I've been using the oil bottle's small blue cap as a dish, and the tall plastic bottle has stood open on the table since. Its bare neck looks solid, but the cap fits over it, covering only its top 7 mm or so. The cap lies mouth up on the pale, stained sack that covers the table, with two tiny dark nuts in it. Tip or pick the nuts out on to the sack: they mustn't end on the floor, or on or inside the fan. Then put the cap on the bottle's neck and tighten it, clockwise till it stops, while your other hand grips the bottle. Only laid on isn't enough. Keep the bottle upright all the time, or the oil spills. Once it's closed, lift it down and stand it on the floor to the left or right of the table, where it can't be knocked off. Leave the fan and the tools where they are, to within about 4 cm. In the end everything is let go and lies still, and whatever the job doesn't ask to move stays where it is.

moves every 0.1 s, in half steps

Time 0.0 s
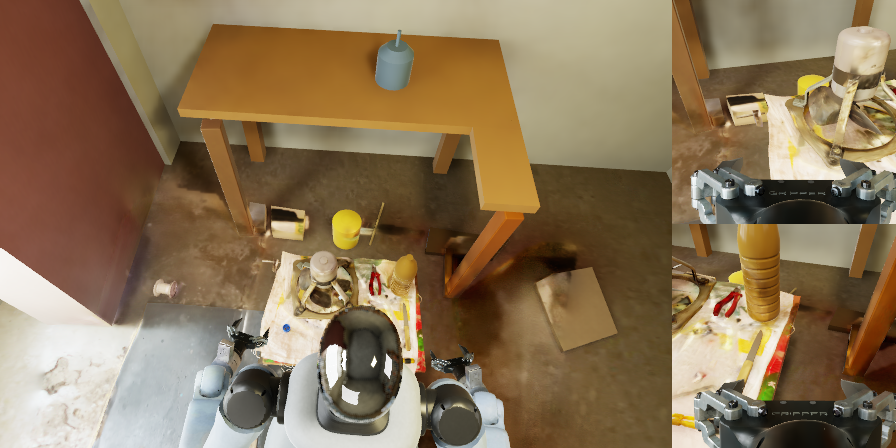C558 R599859350488562577598498517104e591776210 L433852369526556579595500468104e418778225

L516526497502512498486
L534550495502524498486
L524550494500520500490
L526548494500520498484
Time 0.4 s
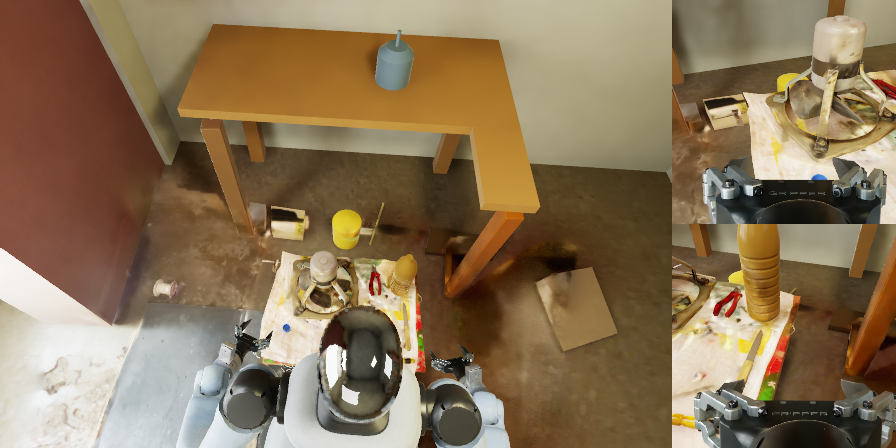C558 R599859350488562577598498517104e591776210 L439859369537554576590500456089e415779229

L534558493502526498486
L524550494500520500489
L522552498500518498484
L530552502502522498487
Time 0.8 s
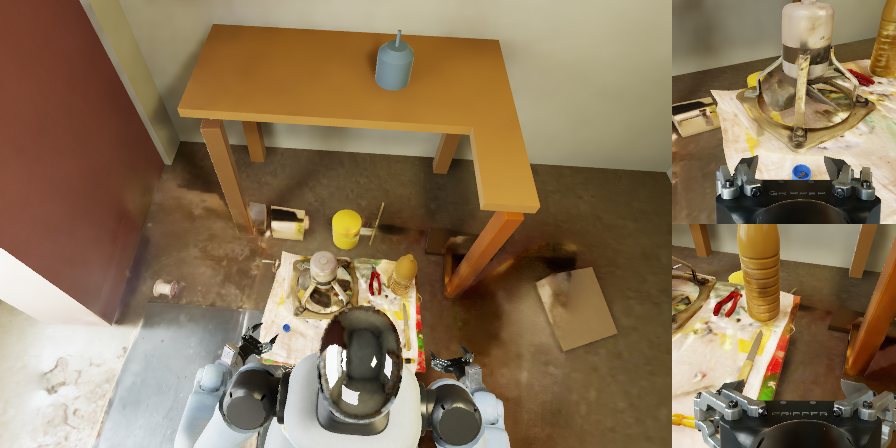C558 R599859350488562577598498517104e591776210 L445868368550552569582499442069e411783236

L524556500502520500491
L518544505500514500491
L515538507500510498493
L511528511500508500495
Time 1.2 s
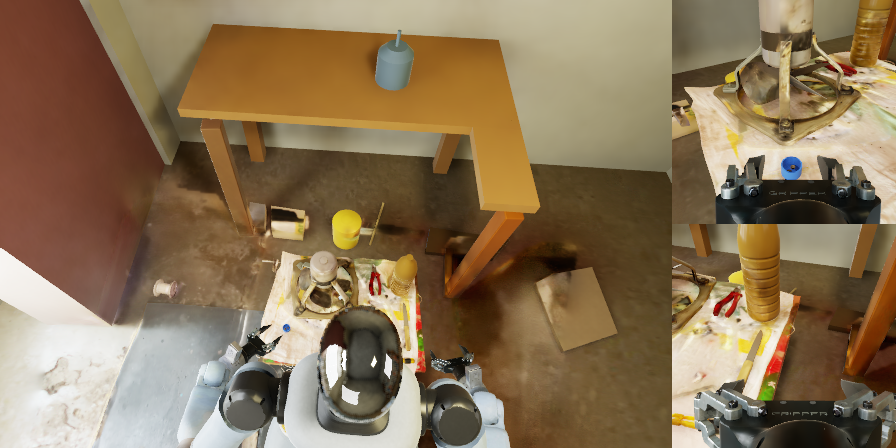C558 R599859350488562577598498517104e591776210 L449876369557551565576499435058e409788243

L506526506500508500500
L506518506500506500500
L504518504500504500500
L506516504
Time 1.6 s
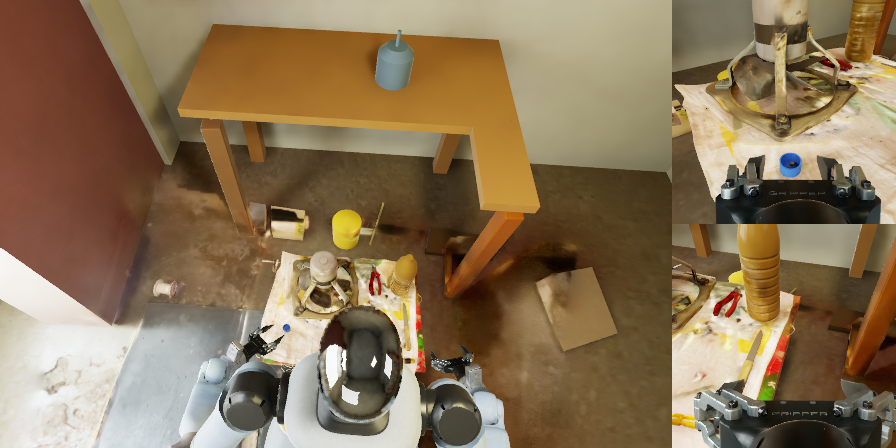C558 R599859350488562577598498517104e591776210 L450880370559551563573499432058e409791247

L506516504500504500500
L508514503500506500500
L506510504
L500506502
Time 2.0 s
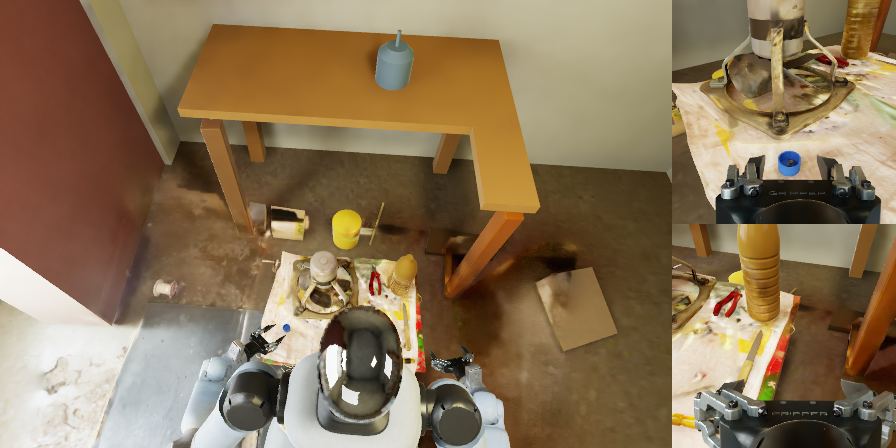C558 R599859350488562577598498517104e591776210 L451882371560551562572499430058e409792249

hold
hold
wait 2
L509514507
L517526517
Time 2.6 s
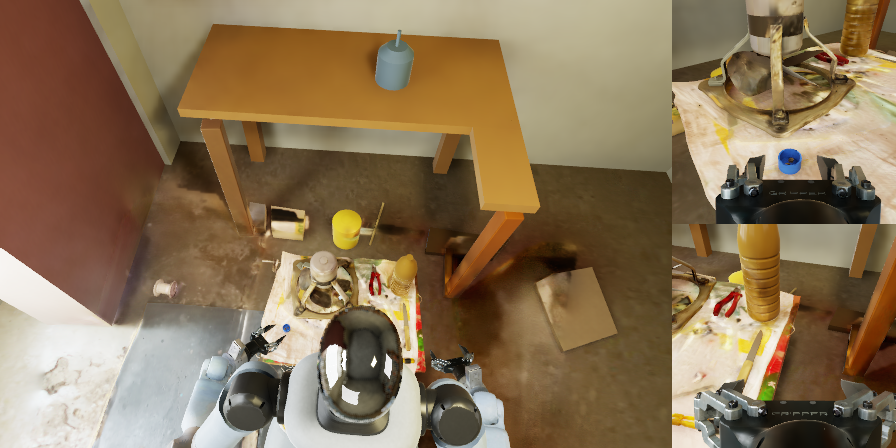C558 R599859350488562577598498517104e591776210 L452884372561551561571499430058e410793251

L515518513
L511516513500498498494
L511520513500498500494
L515520515
